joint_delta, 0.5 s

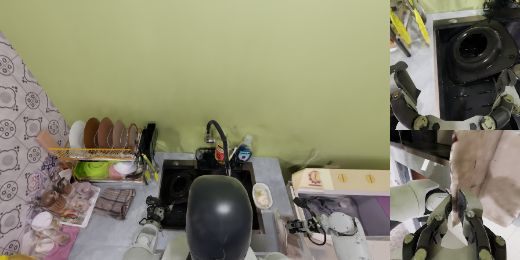R joints -149 -31 158 -110 28 -11 87, 225 -402 129, 17 65 -74, 10 -76 -64, 9. L joints 127 -79 -93 -137 80 -4 -16, 357 241 109, 96 -15 -25, -16 -99 -2, 120. Camera -89 30 1177, 67 3 -74, 3 -100 -2

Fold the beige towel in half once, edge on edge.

R404591476728627321503491
